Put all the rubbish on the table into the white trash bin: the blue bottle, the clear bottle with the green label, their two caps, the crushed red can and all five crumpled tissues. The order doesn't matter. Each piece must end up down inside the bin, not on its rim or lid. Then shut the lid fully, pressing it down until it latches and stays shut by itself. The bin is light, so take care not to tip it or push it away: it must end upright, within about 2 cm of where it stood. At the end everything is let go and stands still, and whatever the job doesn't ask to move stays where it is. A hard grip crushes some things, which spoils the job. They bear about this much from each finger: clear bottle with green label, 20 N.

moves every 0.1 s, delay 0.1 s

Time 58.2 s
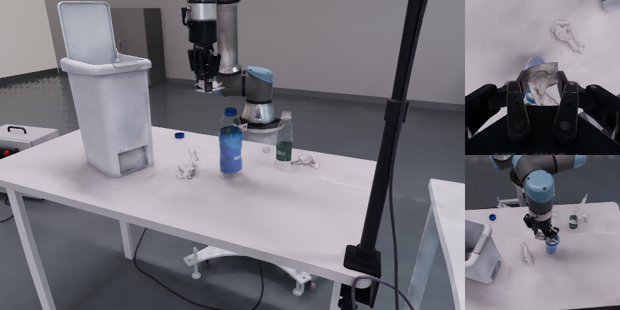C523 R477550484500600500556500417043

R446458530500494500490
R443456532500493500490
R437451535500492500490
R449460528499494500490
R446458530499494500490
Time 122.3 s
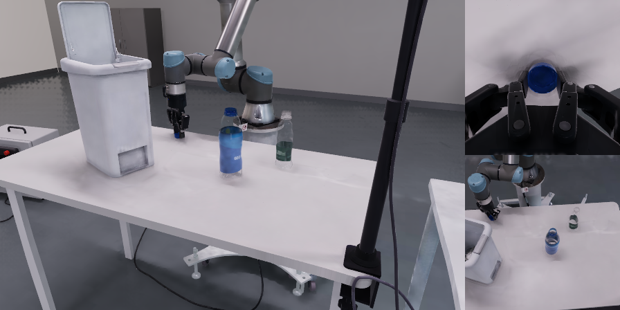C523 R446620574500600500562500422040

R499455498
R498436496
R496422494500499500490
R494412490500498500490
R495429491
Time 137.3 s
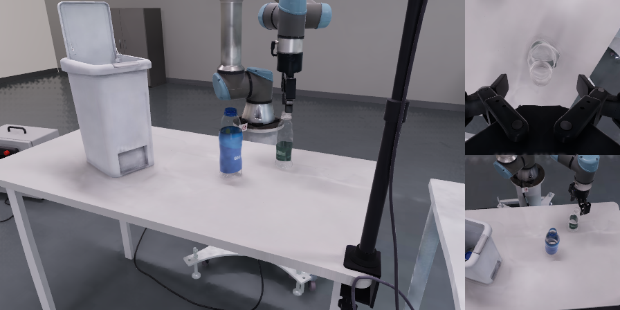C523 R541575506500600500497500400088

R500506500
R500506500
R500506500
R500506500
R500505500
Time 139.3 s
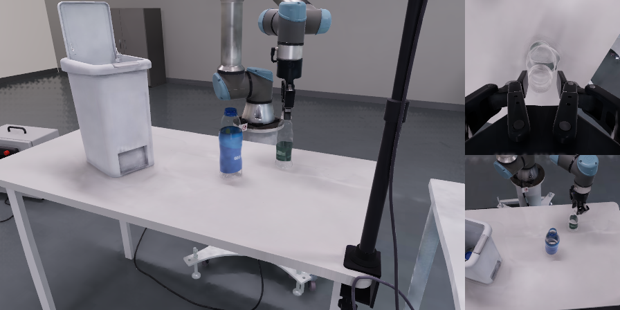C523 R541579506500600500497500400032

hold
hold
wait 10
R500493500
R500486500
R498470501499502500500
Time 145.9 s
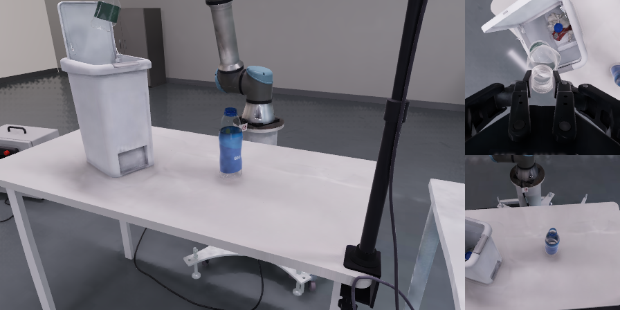C523 R414487516477597489409475468029

R481638480527503497500
R486608486521502498500
R486653491530503497500
R491621495524502498500
R494638503528501498500
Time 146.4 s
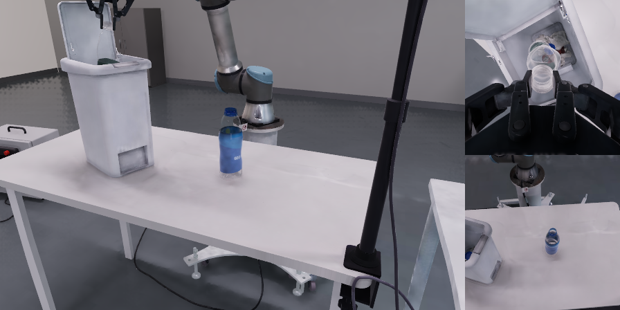C523 R409525511480597514407486466029

R497603504521501499500
R499591507519500500500
R500561506513500500500
R501539504508500500500
R501522503505500500500
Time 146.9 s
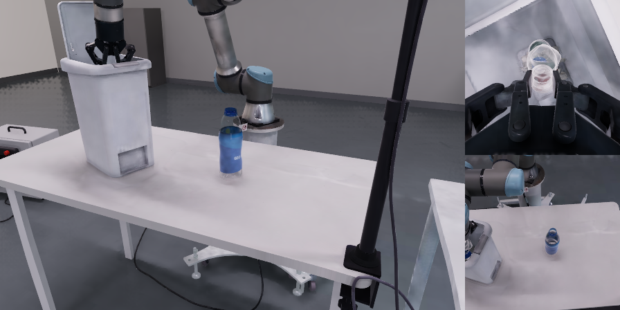C523 R408552512481592533407493465029

R500511501
R500505500
R500503500
hold
hold
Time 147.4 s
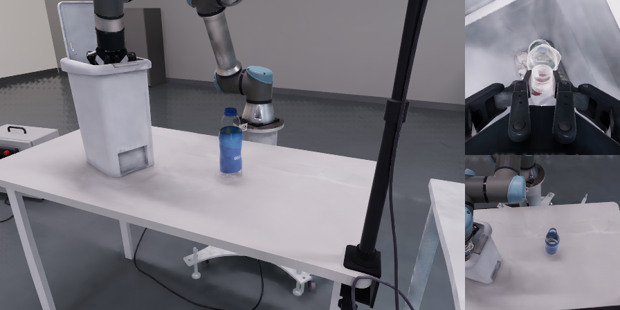C523 R408555512481592535407494465029

hold
hold
hold
R500499500500500500520
R500498500500500500520
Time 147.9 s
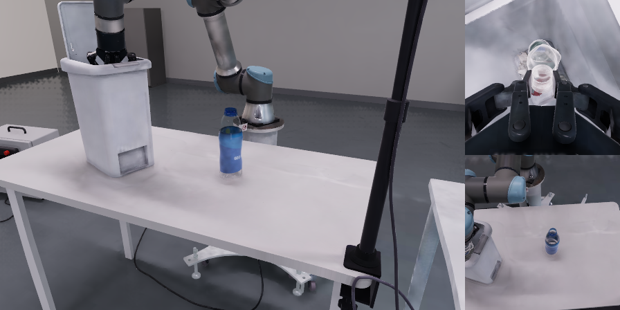C523 R408555512481591536407494465029

R500498500500500500520
R500497500500500500520
R500488498497500500510
R499478497495500500500
R500457495495500500539
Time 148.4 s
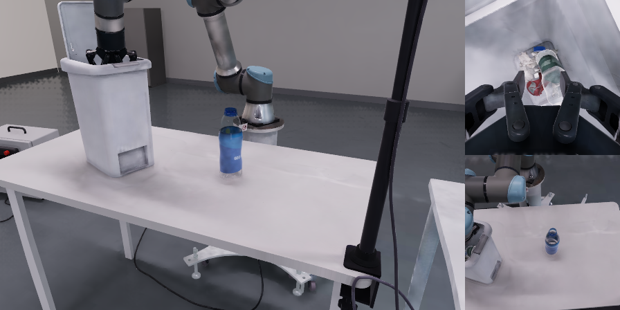C523 R409554512481592535407494465049

R500438495496500500539
R510427493497494498539
R519421491497489497539
R528433490498485496529
R534444489497484495515
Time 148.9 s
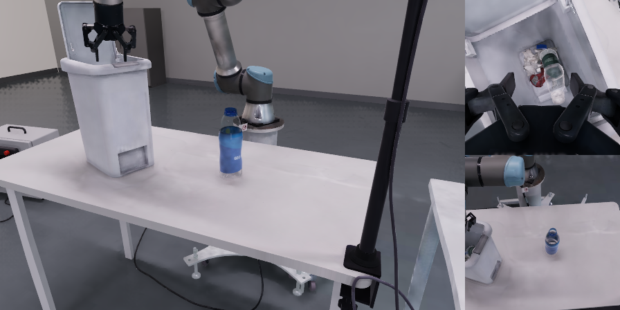C523 R411535510481593531409494460087

R528461492498487496500
R520475495498491497500
R512486498499495498500
R506492499
R503495500
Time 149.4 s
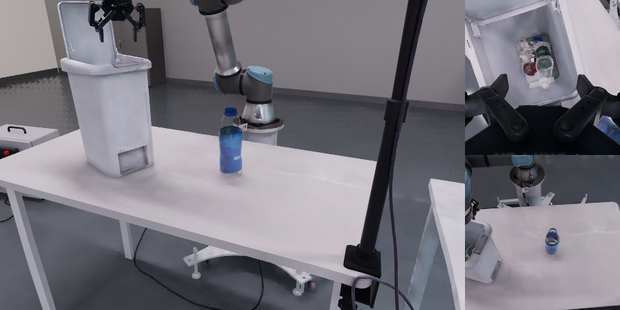C523 R418526508481594527413497450088

R501497500
R501498500
hold
hold
hold
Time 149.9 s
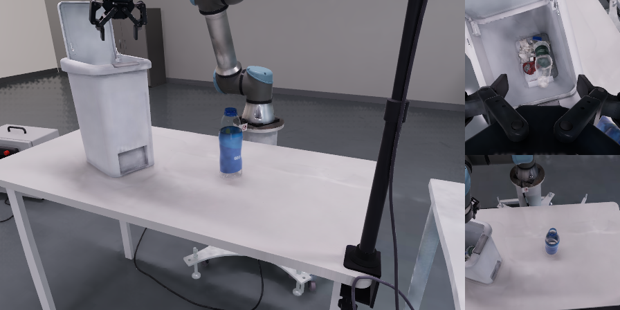C523 R418525508481595526414497450088

R504503497500498500500
R517511487499493498500
R538523473498485495500
R564537458496476492500
R590551448495467489500
R613563445494459486500
R594552458495466489500
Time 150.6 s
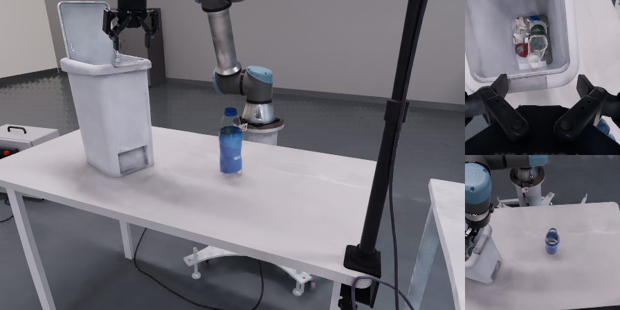C523 R435534497483597519426500432088

R607557463494462488500
R616562471494459487500
R594550479495467490500
R603554486495464489500
R605555494495463489500
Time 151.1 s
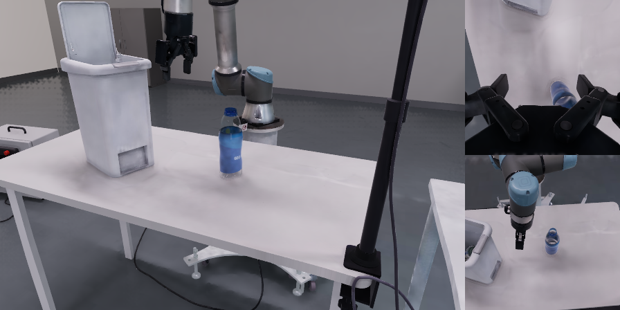C523 R466551487490599508458503409088

R606556501495462489500
R597552506495465490500
R576541508496472492500
R551528508497481495500
R530517506498489497500
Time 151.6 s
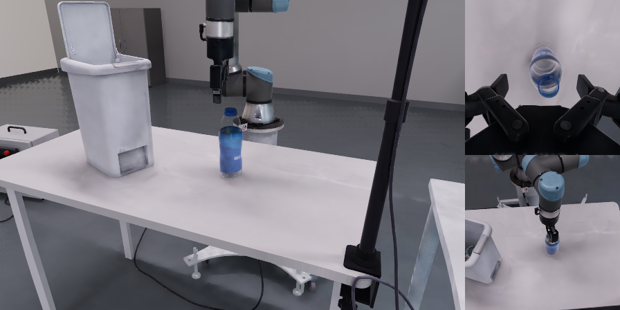C523 R494565488499600501492501400088

R515509504499494499500
R507505502
R503503501
R501502500
hold
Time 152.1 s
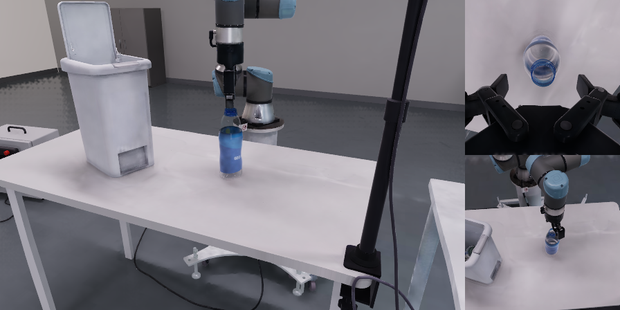C523 R498567489500600500497500400088

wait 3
R500506500
R500512500
R500518500
R500516500
R500514500
R500511500
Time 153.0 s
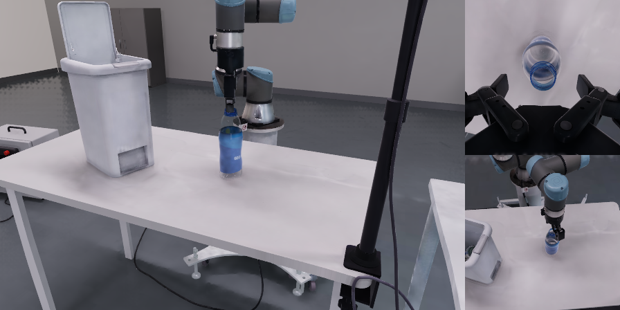C523 R498571489499600500497500400088

R500508500500500500460
R500505500500500500460
R500503500500500500460
hold
R500501500500500500460
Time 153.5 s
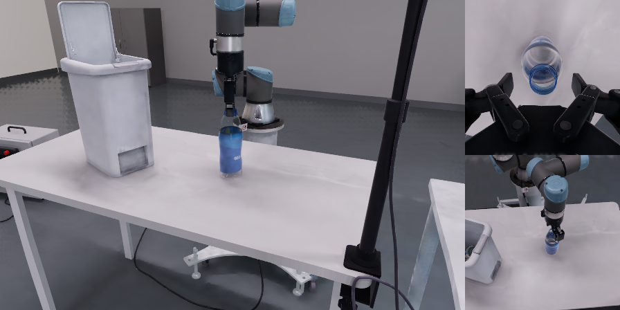C523 R498573489499600500497500400063

R500501500500500499461
R500500500500500500475
R500500500500500500476
R500500500500501500483
R500500500500501500487
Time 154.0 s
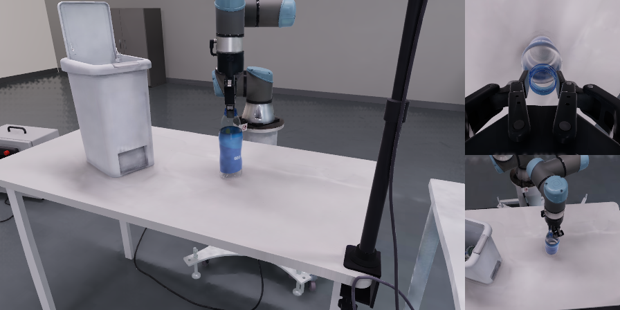C523 R498573489500600500497500400037

R500493501500501500487
R500487500500500500487
R499470501
R499455501500498500490
R496437502499494502489
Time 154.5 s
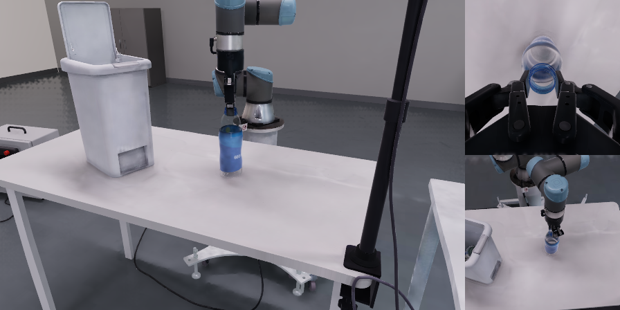C523 R498569489500600500497500400035

R494423503498490503489
R490414506497487504489
R491431506498489504490
R489428508498488504490
R485426511498487504490
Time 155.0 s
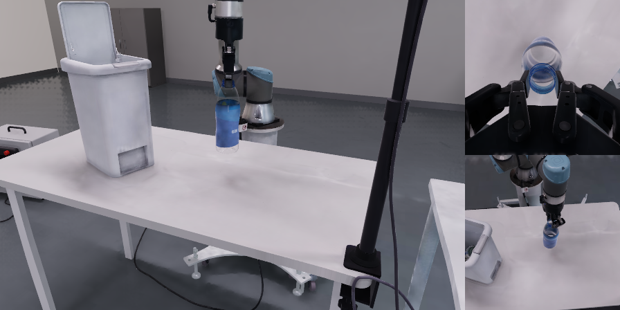C523 R496548490497600499507499400035

R480419514497486505490
R474415518497485505490
R478433515497488504490
R475433518497487504490
R471433521497487505490
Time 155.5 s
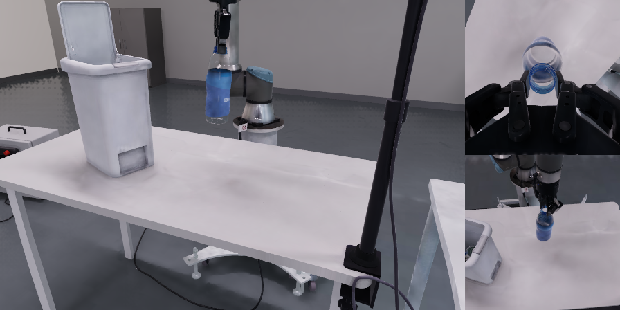C523 R490526494493600495520497402035

R465428524497486505490
R459425529497485506490
R467441524498488504490
R464441526498487504490
R460442529498487505490
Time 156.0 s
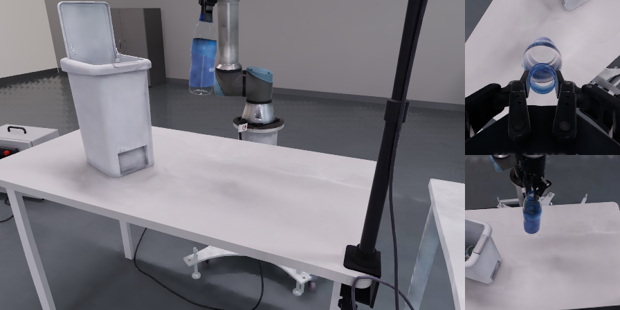C523 R479507501489599492534496406035

R454439533498486505490
R447437537497485506490
R458451530498488504490
R455452532497487504490
R452453535497487504490
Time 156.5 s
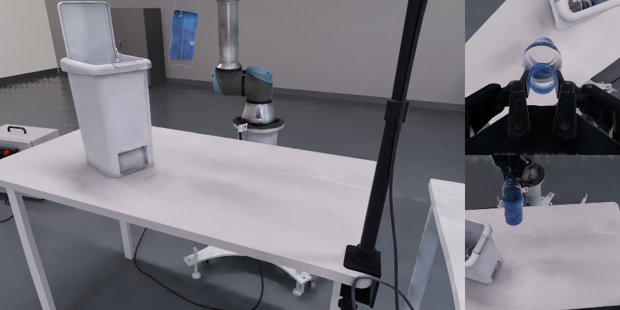C523 R466490510486598488547496412035

R446450539497486505490
R440449542497485505490
R437448544498484506490
R451460535498487505490
R450460535498487505490
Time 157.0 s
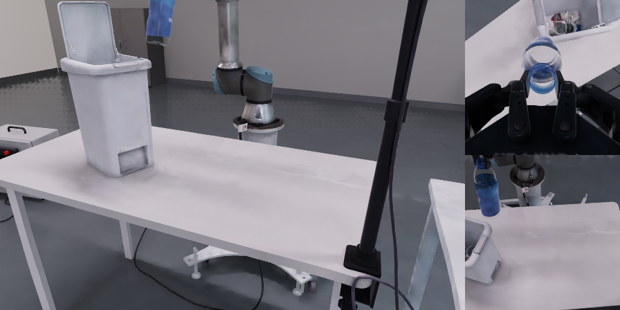C523 R449476521483597483560496420035

R449460536498487505490
R451462535498488504490
R453464533498488504490
R466473525499491503490
R478482516499494502490
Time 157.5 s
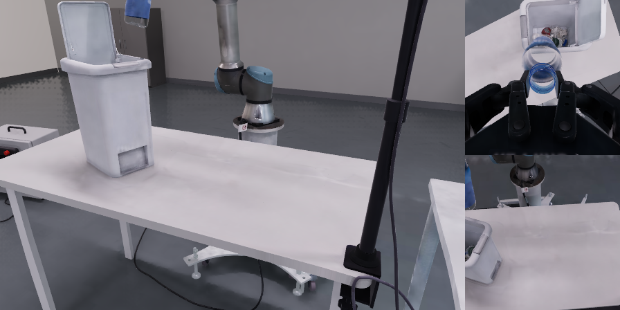C523 R434465531481596478569497428035

R488490509499497501490
R495495505
R498497503
R499498501
hold
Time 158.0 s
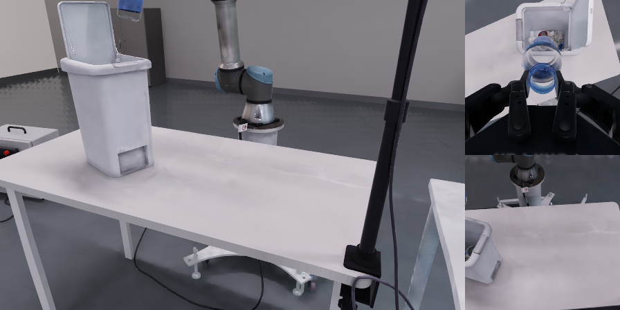C523 R431463533481596477571497430035

hold
hold
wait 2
R491516491503500500490
R467556469508501500490
R438615445514502500490
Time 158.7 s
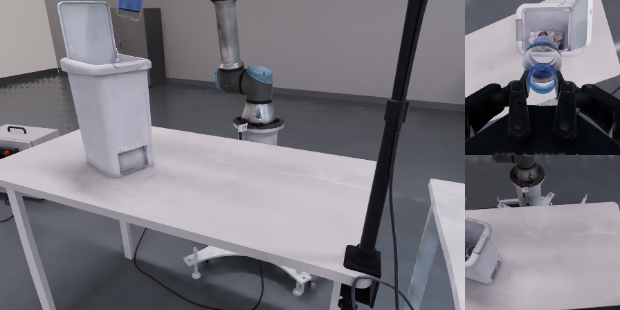C523 R430464532481596478571498430035

R442608450513502500490
R454587462510501500490
R444624461514501499490
R458599472511501499490
R445646471516501499490
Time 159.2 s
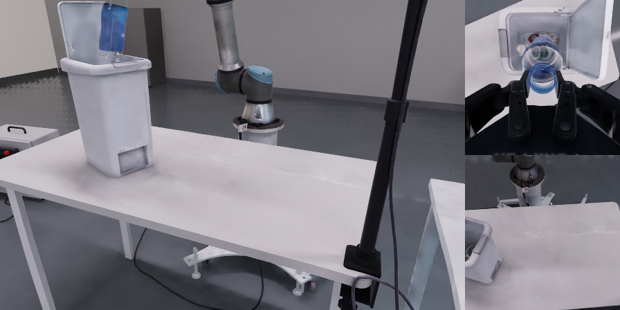C523 R414496518481598491570507429035

R458618480512501499490
R456640486514501499490
R468605493511501500490
R474595497510501500490
R483564500507500500490
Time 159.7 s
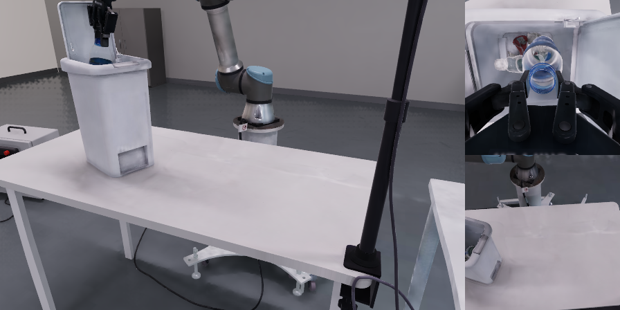C523 R401532512482598504569516430035

R490541501504500500490
R494523501
R497512501
R498506501
R499504500
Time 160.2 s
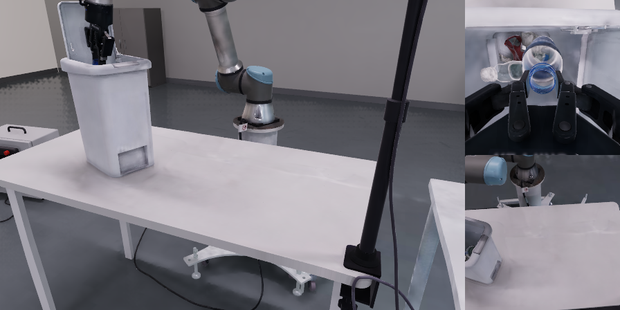C523 R399542512482598508569518430035

R499502500
hold
hold
hold
hold
R500498500500500500520
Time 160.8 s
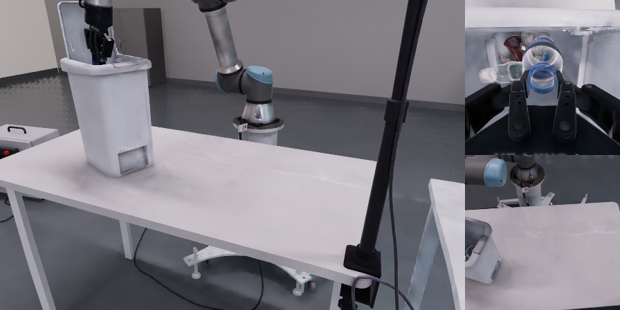C523 R399543512482598508569519430035

R500498500500500500520
R500497500500500500520
R500498500500500500520
R503489499499500500515
R505480499497500500500
